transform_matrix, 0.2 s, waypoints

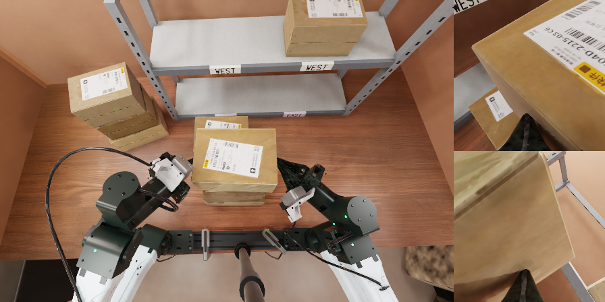R 193 -103 281, 68 73 11, 35 -45 82, 0. L 199 112 284, 70 -61 -37, -69 -70 -17, 0. Camera 50 10 786, 33 3 -94, -2 -100 -4
right matrix: -0.646 0.354 0.676 0.193 0.514 -0.453 0.729 -0.103 0.564 0.818 0.111 0.281; gripper: 0.000
left matrix: 0.156 -0.695 0.702 0.199 -0.372 -0.700 -0.610 0.112 0.915 -0.166 -0.368 0.284; gripper: 0.000

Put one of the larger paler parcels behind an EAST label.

right matrix: -0.681 0.364 0.635 0.186 0.480 -0.433 0.763 -0.097 0.553 0.824 0.120 0.288
left matrix: 0.126 -0.748 0.652 0.192 -0.352 -0.648 -0.675 0.100 0.927 -0.144 -0.345 0.293
